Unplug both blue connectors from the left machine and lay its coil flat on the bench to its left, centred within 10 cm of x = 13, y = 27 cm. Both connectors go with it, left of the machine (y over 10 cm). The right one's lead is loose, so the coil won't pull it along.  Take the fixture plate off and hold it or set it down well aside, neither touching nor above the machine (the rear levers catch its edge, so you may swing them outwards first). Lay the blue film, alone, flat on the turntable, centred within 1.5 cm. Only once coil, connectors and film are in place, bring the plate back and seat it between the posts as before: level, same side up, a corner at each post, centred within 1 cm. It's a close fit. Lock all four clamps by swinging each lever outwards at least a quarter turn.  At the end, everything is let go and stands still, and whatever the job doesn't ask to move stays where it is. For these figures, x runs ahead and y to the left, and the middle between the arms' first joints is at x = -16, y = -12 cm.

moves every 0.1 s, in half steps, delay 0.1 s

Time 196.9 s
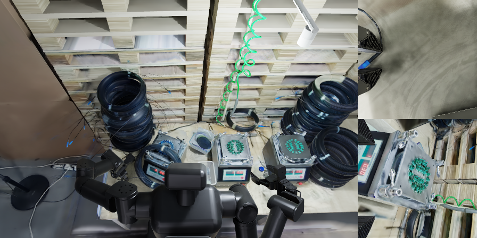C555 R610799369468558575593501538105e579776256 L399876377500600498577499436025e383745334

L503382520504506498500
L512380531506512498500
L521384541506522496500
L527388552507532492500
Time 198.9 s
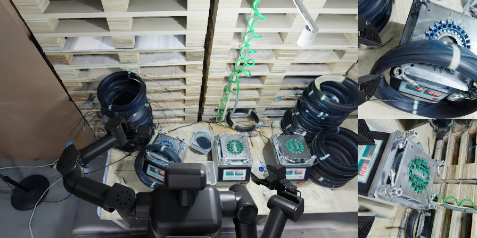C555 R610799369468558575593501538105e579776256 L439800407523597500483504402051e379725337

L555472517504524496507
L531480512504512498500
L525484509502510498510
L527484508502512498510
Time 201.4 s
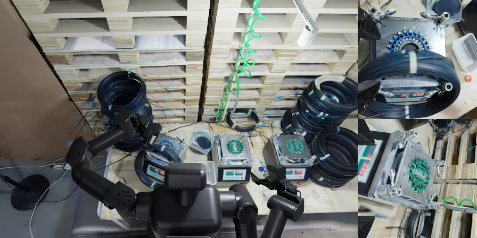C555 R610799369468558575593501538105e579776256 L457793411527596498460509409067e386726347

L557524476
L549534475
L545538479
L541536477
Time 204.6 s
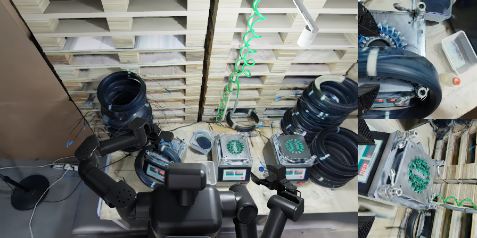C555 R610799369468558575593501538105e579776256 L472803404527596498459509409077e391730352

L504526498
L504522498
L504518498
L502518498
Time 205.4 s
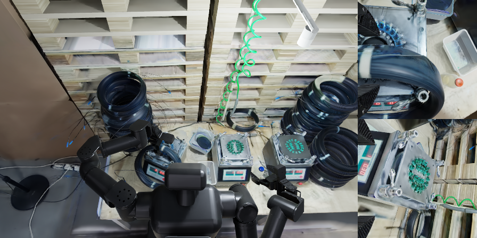C555 R610799369468558575593501538105e579776256 L473808404527596498459509409077e392732352

L502508498498500500460
L500506498498500500460
L502504498498500500460
L502504498498500500460
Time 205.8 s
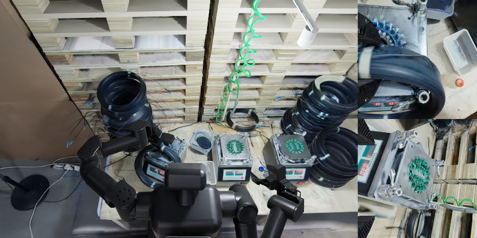C555 R610799369468558575593501538105e579776256 L473809404527596497459509409054e392733352

L502504498500500500460
L502504498
L500504498
L500504498
L500504498
L500504498
L500504498
L500504498
L500504498
L500504498
L500504498
L500504498
L500504498
L500504498
L500490498
L500476498
L497452490
L497430484
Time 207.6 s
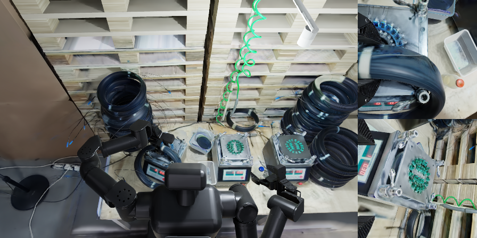C555 R610799369468558575593501538105e579776256 L472807404526596498460509409054e391731351

L488418461
L476420443
L468420436
L467416446
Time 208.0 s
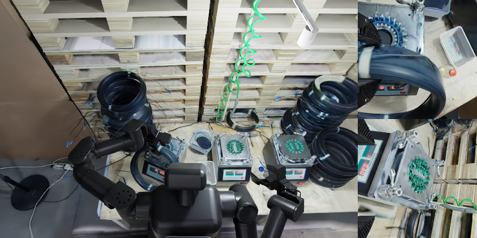C555 R610799369468558575593501538105e579776256 L468793392526596494459506409054e385726346

L479440485e478490469
L494470504e493502490
L502490506
L502490500
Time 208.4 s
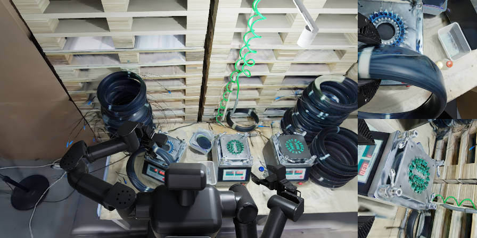C555 R610799369468558575593501538105e579776256 L465787390527596496459508409054e382725341

L502488502
L500488502
L500492504
L500494502
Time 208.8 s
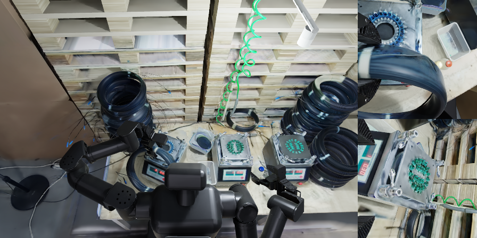C555 R610799369468558575593501538105e579776256 L465786390527596497459508409054e382725341

L500496502
hold
hold
hold
L470502502500494500490
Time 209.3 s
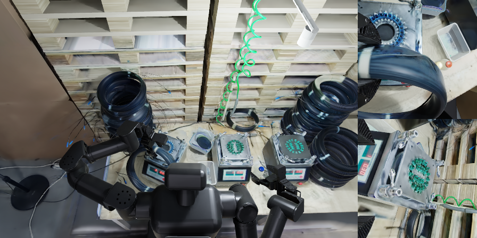C555 R610799369468558575593501538105e579776256 L465786390527596497459509409054e381724340

L440504506500490500490
L424508509498486500490
L450508505498490500490
L450508501500484500490
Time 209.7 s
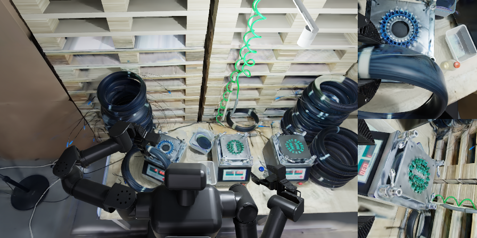C555 R610799369468558575593501538105e579776256 L453786392527596499466508406054e376723332

L440510498500478500490
L426512499498472500490
L460508498498484500490
L458508497500484500490
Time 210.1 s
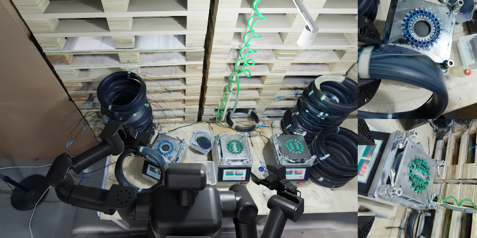C555 R610799369468558575593501538105e579776256 L442787392527596502480508402054e373722323

L442510496500476500490
L438510494498472500490
L441510494498472500490
L435512490500470500490
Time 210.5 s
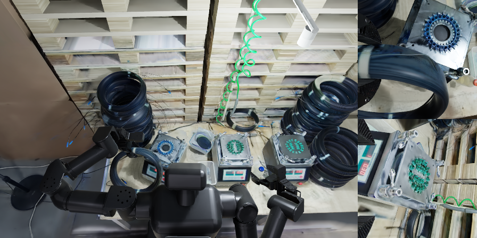C555 R610799369468558575593501538105e579776256 L430789391526596507498508400054e371721315

L443512491500476500490
L445512489498476500490
L439514484498468500490
L447514487498474502490
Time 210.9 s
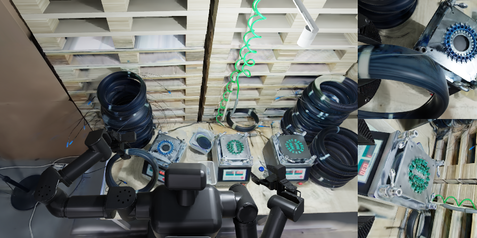C555 R610799369468558575593501538105e579776256 L420790389525596512515508402054e370720307

L451514485498476500490
L443518479498470498490
L449514483498476500490
L451514485498474500490e500480474
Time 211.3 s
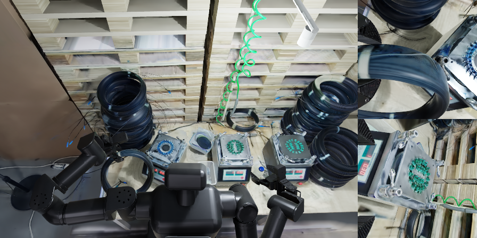C555 R610799369468558575593501538105e579776256 L407792386522596516536508407054e369718299

L443516479498466500490e502476468
L451512481498476502490
L451512483498476502490
L447516477498466498490
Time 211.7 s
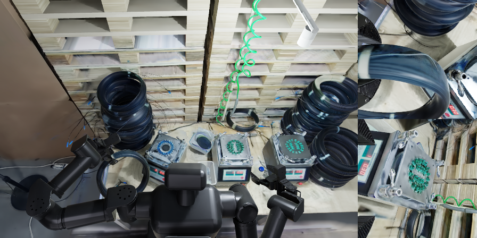C555 R610799369468558575593501538105e579776256 L399794383519596519551507414054e370715294

L434520470498460500490
L432518470500460500490
L442518467498460498490
L444520465498460498490
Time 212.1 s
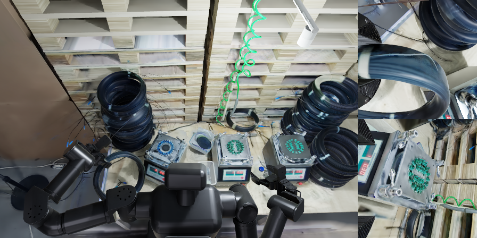C555 R610799369468558575593501538105e579776256 L387797378514596523573506432054e370714287

L448520467498462500490
L450522467498460500490
L458524467498460498490e505496478
L462524466500460498490e507494478
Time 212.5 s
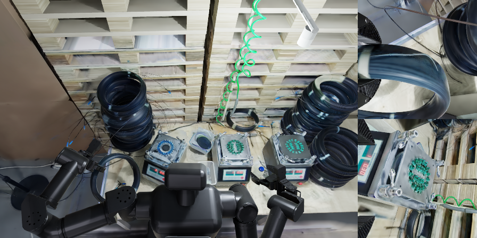C555 R610799369468558575593501538105e579776256 L377802370507596525591505459054e372715282

L464526464498462498490
L466528464498462498490
L476530465500460496490
L480530467500460496490
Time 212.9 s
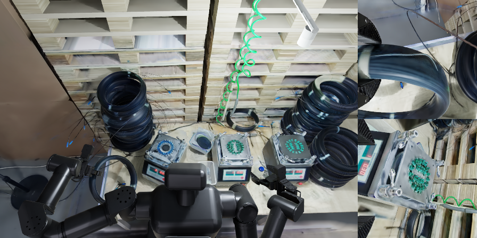C555 R610799369468558575593501538105e579776256 L371806364501597526598504482054e373715278

L488534471500460496490
L492538474500460496490
L505544478500462494490
L513548479500462494490e504494492
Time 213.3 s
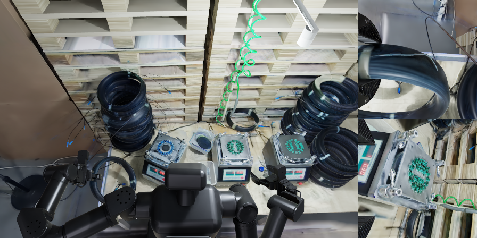C555 R610799369468558575593501538105e579776256 L369813359496597526599501511054e374717275

L525556486502464494490e500494500
L533566488500466494490
L531554486498478494490
L513556485498492496490
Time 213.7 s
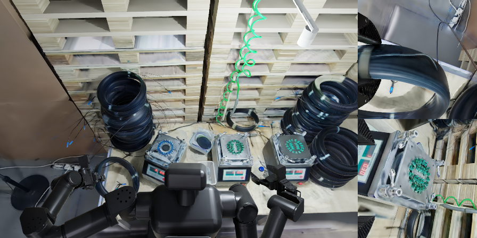C555 R610799369468558575593501538105e579776256 L373825357493596525593497537054e374717275

L495566488498496498490
L487566487498494498490
L483566483500496494490
L487574479501500490490
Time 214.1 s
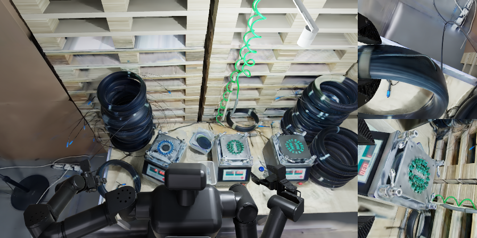C555 R610799369468558575593501538105e579776256 L371834358493596527592495540053e372719278

L486570471497502490460e490500535
L482570469499502486460e490500539
L480572473503500480460
L478566471503498482460
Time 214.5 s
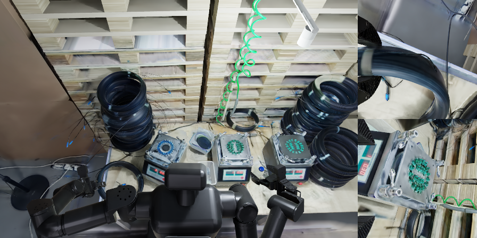C555 R610799369468558575593501538105e579776256 L368847356504595531591484538046e371720285

L478566471503500486460
L482568475503500488490
L486562475499500488490
L492552474498502492460
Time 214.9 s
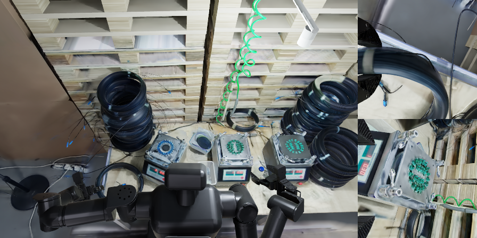C555 R610799369468558575593501538105e579776256 L364860355516592537587470538042e370725295

L493544476498502494460
L497538476498502494460
L497532478498502496460
L499524478496502498460
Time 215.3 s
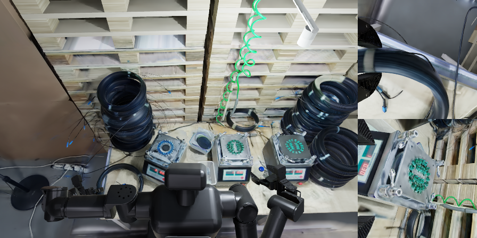C555 R610799369468558575593501538105e579776256 L363866354520590538586465537040e370729303

L501520480
L501518482498500498490
L501520482
L501520482
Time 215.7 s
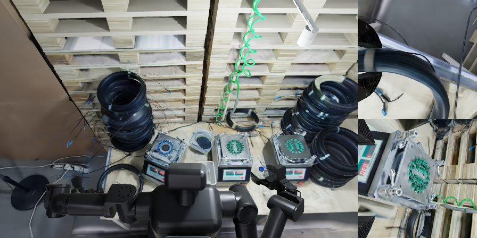C555 R610799369468558575593501538105e579776256 L362869354520590539586464537039e371731306

L501518482496502498490
L501516482
L501514484
L501510484
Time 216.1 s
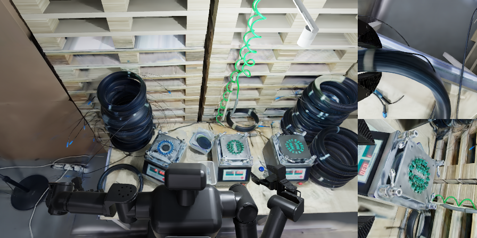C555 R610799369468558575593501538105e579776256 L362871353522590538585464537039e371733308

L501508484
L499506486
L499506486
L501506484
L501506486
L499506488
L499504490
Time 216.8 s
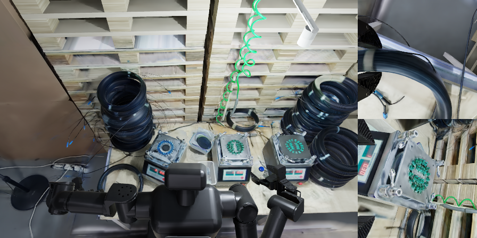C555 R610799369468558575593501538105e579776256 L363871353522590538586464537038e371733308

L500502492
L498500496
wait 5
L500500498502500500516
L500500500502500500516
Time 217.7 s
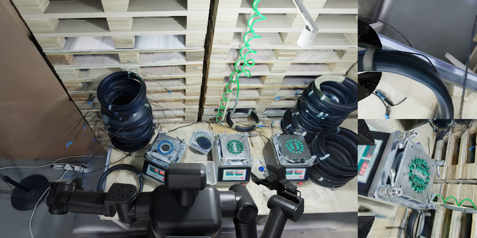C555 R610799369468558575593501538105e579776256 L363871352522590538586464537039e371733309

L500500500500500500514
L500500504500500500506
L500500504
L500500504
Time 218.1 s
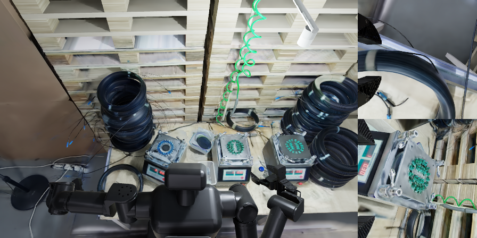C555 R610799369468558575593501538105e579776256 L363872351522590537586464537053e371733308

hold
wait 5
L491464487
L482430473
L483408477504502502500
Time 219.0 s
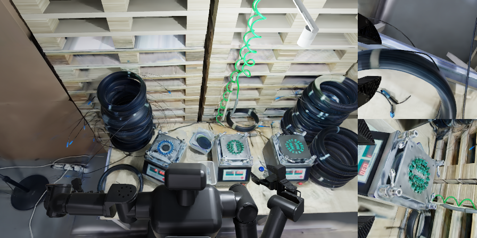C555 R610799369468558575593501538105e579776256 L361865347522591536586465537053e371729300

L501404490506508502500
L527404512508520502500
L548408523508532505500e511452445
L558412529508536505500e510450461
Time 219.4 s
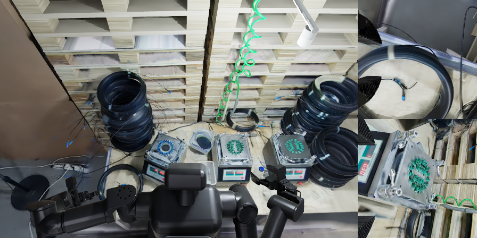C555 R610799369468558575593501538105e579776256 L365846347525590536591466522053e371719283

L559416518506536506500
L557418519506536508500
L557416521506538508500
L559420522506538506500
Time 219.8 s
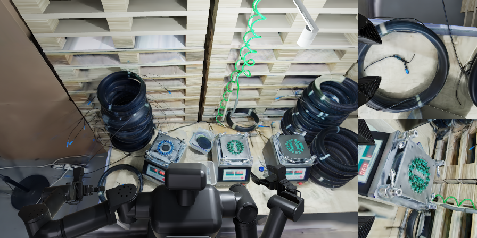C555 R610799369468558575593501538105e579776256 L377830350529590532596471495053e373711276

L560422526506536506500
L564430536506536508500
L565436544508538507500e499476518
L561452548506532506500e492486531
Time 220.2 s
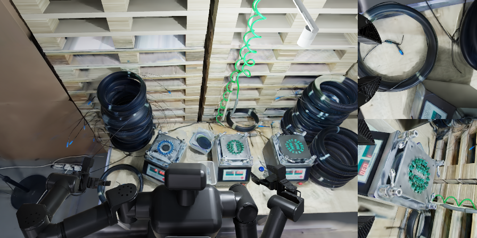C555 R610799369468558575593501538105e579776256 L389815358533590528592476469053e374707276

L553470545502526506500
L551474545504526504500
L530484528504516502500
L530488530502514502500
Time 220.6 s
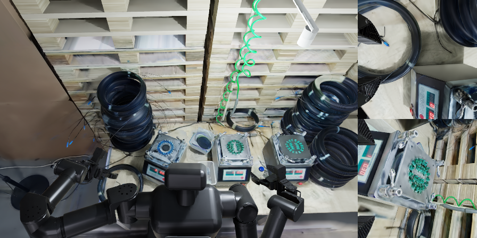C555 R610799369468558575593501538105e579776256 L398810365535590525587479455053e372707282

L539490542502518504500
L550484559504522504500
L530490536502512504500
L528488538504512504496
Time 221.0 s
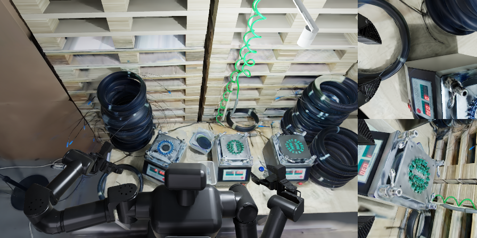C555 R610799369468558575593501538105e579776256 L407808374536591522581482444053e370712292

L535490546504518504500
L550486559504522504500
L528490536502512502500
L530488538504512502500
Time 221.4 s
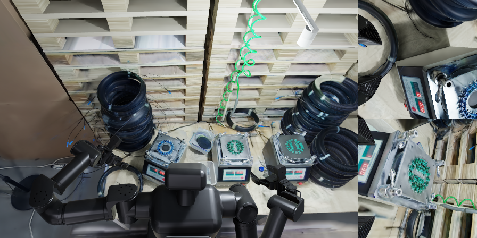C555 R610799369468558575593501538105e579776256 L414806383536591519574485434050e369717302

L533488548504516504500
L550484557504522502500
L526490536502512502500
L528490538504512502500
